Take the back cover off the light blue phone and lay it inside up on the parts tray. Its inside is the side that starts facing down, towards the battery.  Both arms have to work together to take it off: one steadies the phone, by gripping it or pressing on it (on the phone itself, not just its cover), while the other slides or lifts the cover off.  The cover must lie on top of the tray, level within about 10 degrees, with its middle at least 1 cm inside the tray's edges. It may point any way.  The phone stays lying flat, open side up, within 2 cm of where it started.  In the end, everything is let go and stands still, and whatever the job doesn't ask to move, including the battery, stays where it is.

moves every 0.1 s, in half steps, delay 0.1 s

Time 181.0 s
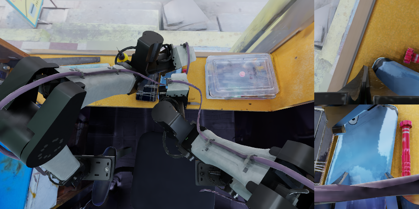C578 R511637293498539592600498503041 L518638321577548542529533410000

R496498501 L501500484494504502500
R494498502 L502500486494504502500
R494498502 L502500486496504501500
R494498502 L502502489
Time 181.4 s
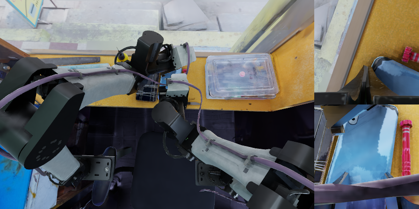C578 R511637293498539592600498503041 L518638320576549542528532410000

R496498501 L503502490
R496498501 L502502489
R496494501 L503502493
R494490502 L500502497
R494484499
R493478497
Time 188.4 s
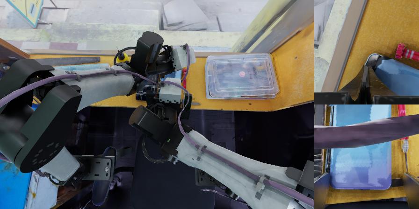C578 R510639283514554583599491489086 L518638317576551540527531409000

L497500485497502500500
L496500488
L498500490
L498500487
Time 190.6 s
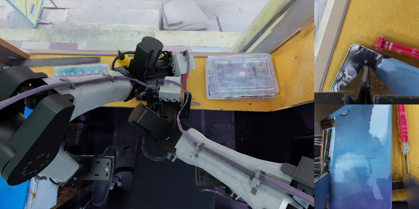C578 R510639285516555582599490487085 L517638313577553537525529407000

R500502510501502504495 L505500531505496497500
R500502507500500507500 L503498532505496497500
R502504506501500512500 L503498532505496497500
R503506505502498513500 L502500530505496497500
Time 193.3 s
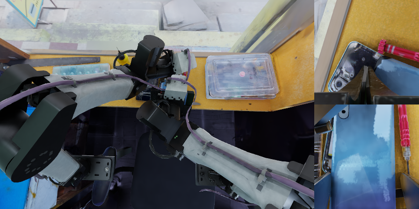C578 R510640286510555583599500488080 L518638313577553537525529407000

R497498502501500502489 L501500522
R498498501501500502489 L501500522
R498498501501502502489 L501500522
R500500500500502500494 L501500522
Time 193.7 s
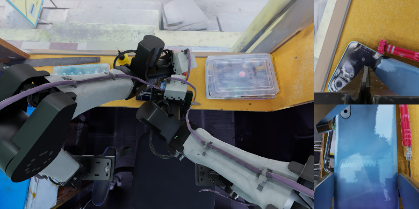C578 R510640286510555583599500489074 L518638313577553537525529407000

R500498500500502500494 L501500522
R498498501501502502494 L501500522
R498498501501500502504 L501500522
L501500522
L501500522
L501500522
L501500522
L501500522
L501500522
R499496496 L501500522
R498494490501496502500 L501500522
R497488478502494503500 L501500522
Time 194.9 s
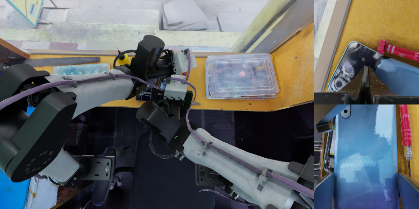C578 R510640286509555583599500489074 L518638313577553537525529407000

R497484471503490505500 L501500522
R496478466506490508500 L501500522
R496474466508488511500 L501500522
R497470468510490515500 L501500522
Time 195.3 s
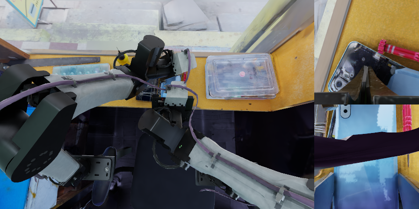C578 R510639280503555583600501496074 L518638313577553537525529407000

R501468470511490516500 L501500522
R512470479512494521500 L491474519
R522472487510498525500 L484448516
R524458493511502534500 L474422511495494486500
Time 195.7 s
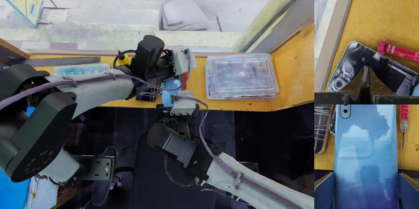C578 R513636273493553585600508502074 L517638313577553536524528407000

R518438497515502543500 L464398508486488476500
R505422504516502547500 L464378511484484463500
R498420504513502547500 L472360515486482452500
R487426506509502545500 L478354513487484446500
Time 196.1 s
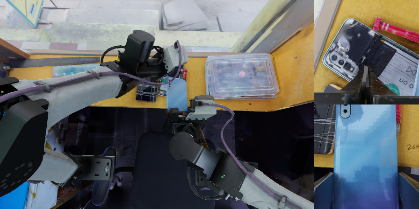C578 R515627272483545588596528504074 L510634309576557532531511406000

R482430505507500544500 L479354512485484444500
R477426509508500546500 L477356509485484444508
R469418512509500548500 L476356504485484444508
R463408514511502551500 L474358501487486446519
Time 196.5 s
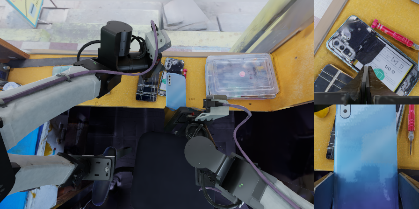C578 R513618272474538589588548506074 L503621306583546531543484411005

R458398517513502554500 L471358501488486445514
R453382521518502561500 L470358502489484446523
R446366523522502566500 L467356501491484445515
R444356525522502570500 L467352501494484446523
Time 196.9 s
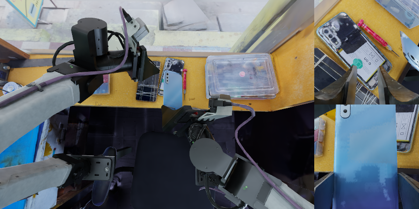C578 R510613272469533589579561505074 L496612302587538532547457423033

R442350526523502572500 L465348502498484445514
R443352523523500572500 L464350501498484445523
R442352521523500572500 L463350499499486447515
R443354520523500572500 L462350498499486450523
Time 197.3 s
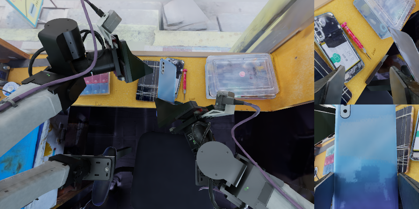C578 R504602274464520591562578508074 L490602299589526537544434440061

R446350521523500572500 L461350493500486451515
R449346521524502573500 L460350489500484451520
R452342519526502575500 L459354487500484451512
R466360514522502563500 L471376493509490464507
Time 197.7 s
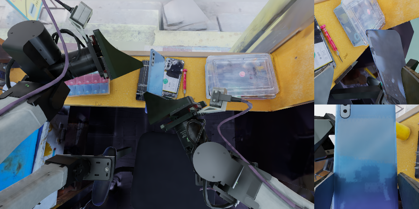C578 R496593276459509591545588512074 L484590296589515543534416458086

R473358517522504563500 L474376494510490466500
R474358518522506566500 L473370490508488465500
R467356519522506570500 L472358488504484461500
R468352517523506572500 L474348487503482459500
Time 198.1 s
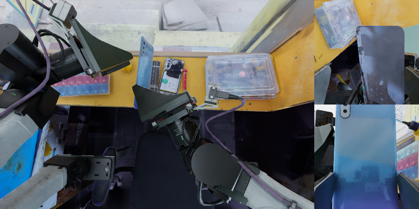C578 R490584277458498591528595516074 L481580294588508547523407473086

R479356515521508568500 L485362493506484464500
R488362514520508564500 L494376502510482469500
R501386509517508552500 L494396509518484477500
R507410507513506540500 L491406511528484485500
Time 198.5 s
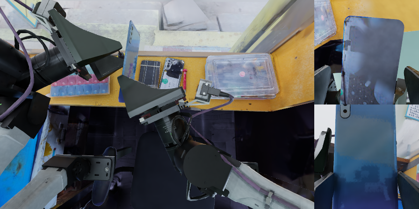C578 R485575278460487591512597520074 L480573292587504550512402487086

R512424506512506531500 L491410509535488490500
R509432506511506526500 L492412506540488494500
R509436506510506525500 L492412506543490495500
R509438506510506525500 L492412506543490495500
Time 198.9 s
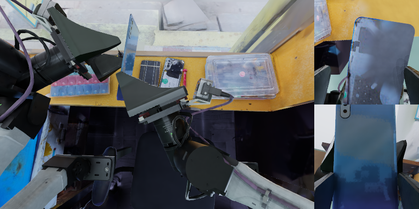C578 R485572279462482591506597522074 L480572293585503552509401492086

R508448504508504521500 L493418505541492496500
R507464503506502515500 L494432502537494496500
R506480501504502509500 L496454501528496498500
R503490500 L498474501519498499500
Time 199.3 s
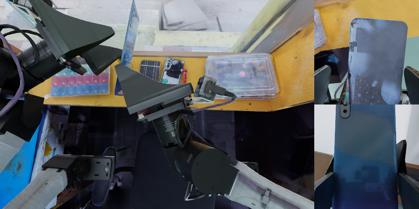C578 R486566279465476591498597525074 L480564293584496554508402481086

L498484501513498501500
L498490501509500499500
L498494501
R497504500
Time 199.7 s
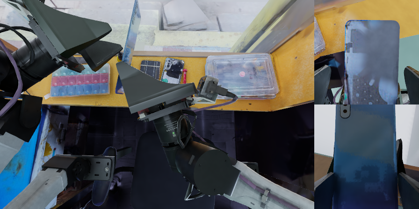C578 R486565280466475591496597525074 L479561293583491555507404473086

R497504500 L500504500
L503508500
L503508500
L501508502
L500508503
L501508502
L502508499
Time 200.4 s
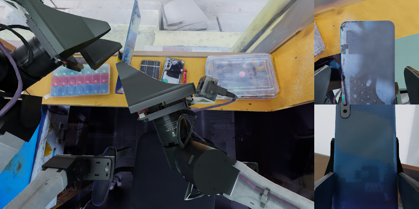C578 R486565280466475591496597525074 L479561294583491555507404473086

L502506499
L500506500
L502506499
L499504498
L500504497
L500504497
L503504498
L505504497
L509504496498504501500
L515504494497506502500
L520506493497508502500
L519504496497508502500
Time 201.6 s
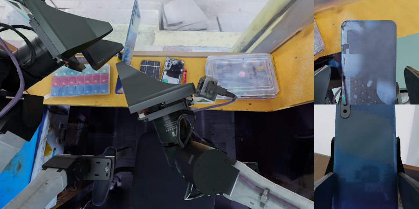C578 R486565280466475591497597525074 L481562293584492553507404474086

L519502496497508502500
L519500496498508501500
L521496495498508501500
L521494495500508500500
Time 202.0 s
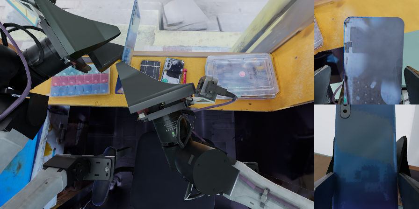C578 R486565280466475591497597525074 L483563293586493551506403476086

L521490495501508502500
L519488496501508502500
L519488496501508502500
L518490495501506502500
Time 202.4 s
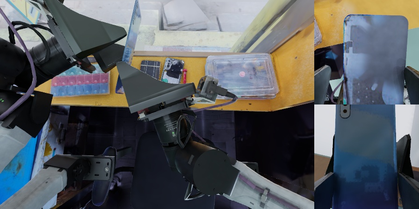C578 R486565280467475591496597525074 L485564293587494548506403477086

L514492492
R496502498 L514492492
R495502496 L511492492
R495502496 L511492492
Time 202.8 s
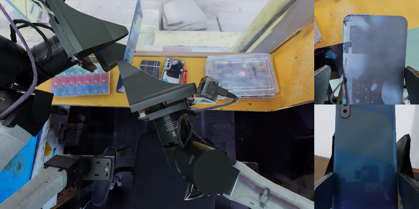C578 R487565280468475591496597525074 L486563293588494548506403477086

R495502496 L511492492
R495502496 L510494493
R493504497 L508494494
R493506497 L505496494
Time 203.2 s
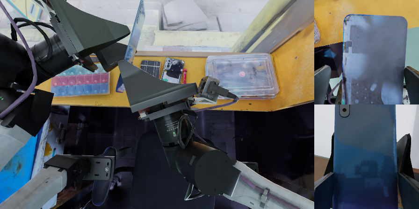C578 R487564280468475591495597525074 L487563292588494547506403478086

R493506497 L504498495
R493506497 L502498496
R494506499
R494506499
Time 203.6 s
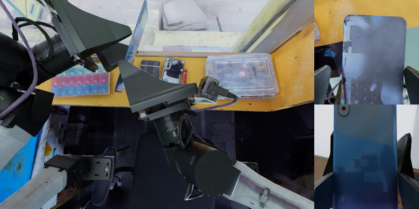C578 R487564280468475591495597525074 L488563292588495547506403478086

R494506499
R496504498
R496504498
hold
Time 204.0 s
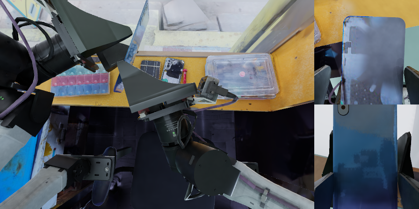C578 R487564280468475591496597525074 L488563292588495547506403477086

hold
hold
L496496501
L492494503503498498500
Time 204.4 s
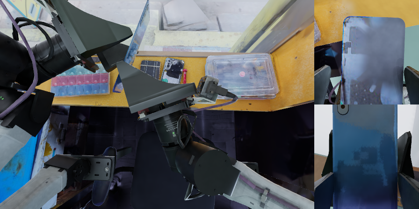C578 R486564280467475591496597525074 L488563292589495546506403477086

L492490503
L490486502505496497500
L491486504505496497500
L491486504505496497500
L491486504505496497500
L491486504
R513490505502506506500 L490488507503494498500
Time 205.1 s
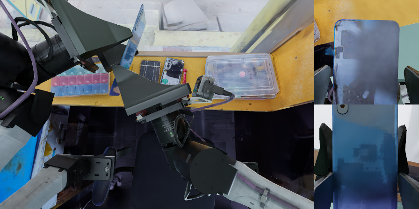C578 R484567279462477590500597524074 L488562291589494545506403475086

R519484509501508509500 L489490508
R519484509501510509500 L492492506
R517484507501508509500 L492492506
R516486506501508509500 L492492506
R515488507500508507500 L495496506
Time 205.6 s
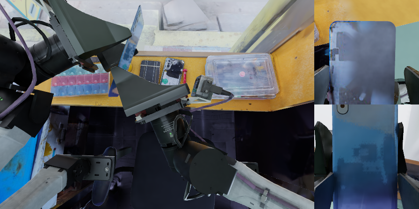C578 R484566278462476589499597525074 L487561291589493545505404474086

R512492504499506506500 L496500505
R510494503 L499502506
R507494503 L499502506
R503496500 L499502506
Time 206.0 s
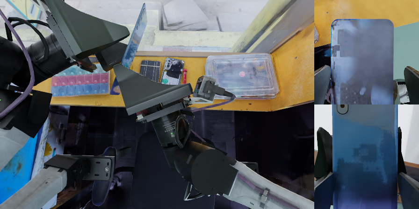C578 R485566279465476590498597525074 L487561291589492545505404474086

R502496499 L499502506
R500496497 L499502506
R499496498 L498504504
L500504503
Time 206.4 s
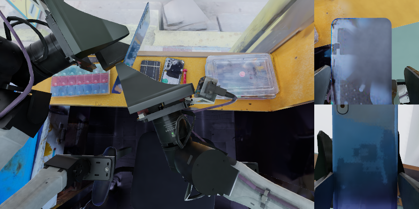C578 R486565279466476591498597525074 L487560291589492546505404473087

L500506503
L500506503
L501504502
L501504502
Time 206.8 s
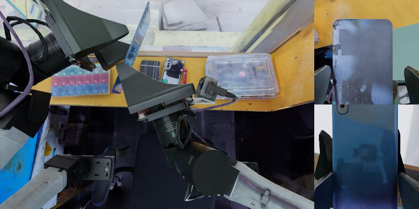C578 R486565279466476591497597525074 L487560292588492546505404473087

L501504502
L500504500
L500504500
L500504500
L500504500
L501506502
L502508503496502501500
L501510504
L502512506
L502508503
L501506502
L502502499
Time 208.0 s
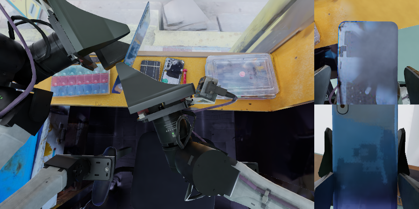C578 R486565279466476591497597525074 L487562293588493547506403475087

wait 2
L504502495
L505502494498504501500
L509502491
L512502489498506501500
L515504490498506501500
L516504489497508500500
L516504489497508500500
L516504489498508501500
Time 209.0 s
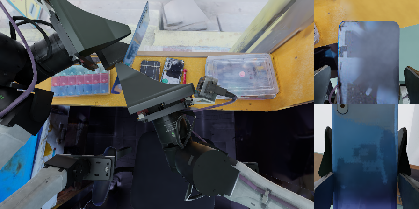C578 R486565279466476591497597525074 L488562292589493546505403475087

L512502489498506501500
L512502489
L510500490
L509500491
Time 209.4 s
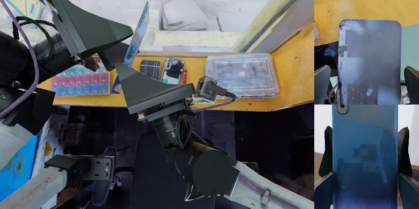C578 R486565279466476591497597525074 L488562292589494545505403476087

L509502491
L509500491
L507500493
L504500495
L502498496
hold
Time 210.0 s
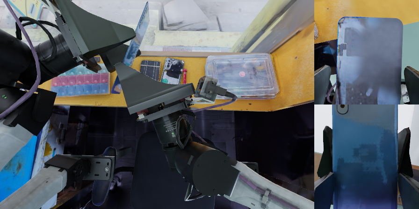C578 R486565279466476591497597525074 L489563291590494544505403477087

hold
hold
hold
L499498498503500500494
L499500498502500499494
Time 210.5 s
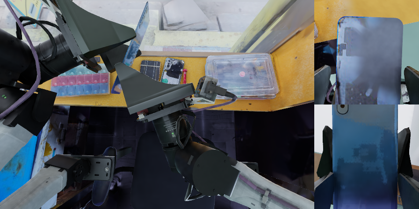C578 R486565279466476591497597525074 L489562291590494544505403477085

L499500498502500499489
L499500498502500499489
L500500500502500499489
L500500500502500499489
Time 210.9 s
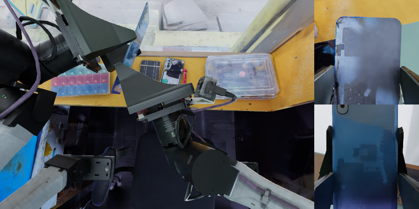C578 R486565279466476591498597524074 L489562291590494544505403477074

L500500500502500499494
L500500500502500499494
L500500500502500499494
L500500500502500499504
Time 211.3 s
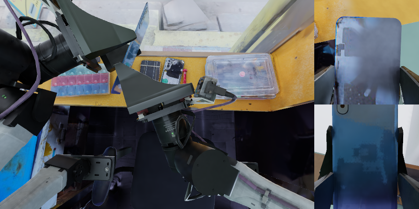C578 R486565279466476591498597525074 L489562291590494544505403477074

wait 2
R502498499501500502514
R502498499501500502514
R503498498501500502511
R502500496 L500508500
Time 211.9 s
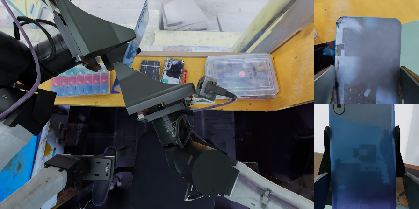C578 R486565279466476591498597525086 L489561291590492544504404474074

R514504485 L476512507496500505500
R527508476 L452514514496500508500
R550516460 L431522519499498520500
R572528449 L421528519503498532500
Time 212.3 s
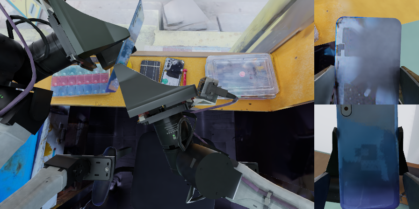C578 R488563276464474590494596526086 L483562293589494546507404474074

R564534462497506495500 L442522509505502531500
R563544471495508489500 L443528503506504537500
R559556476493510483500 L437544500505504543500
R547562484492508481500 L447538501502504535500
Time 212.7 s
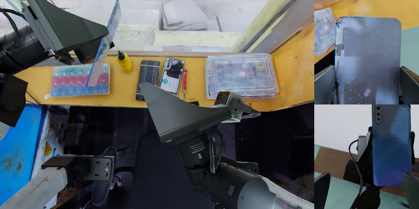C578 R498562268465469588488595528086 L473565296587506549524408468074

R534558493492510481500 L443548499501504536500
R520560501492510479500 L439558494502504540500
R513562501491508477500 L447546493500504532500
R510558503492508479500 L444548490502504535500
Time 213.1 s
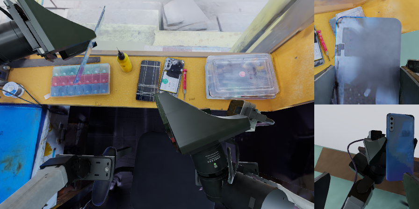C578 R502563266465470589488595527086 L463571300583520552542416465074

R508548504495508482500 L443554489504504537500
R505550507495508482500 L451542490502504530500
R505550507495508482500 L447548493504500534500
R505548507493508483500 L442554494506500540500
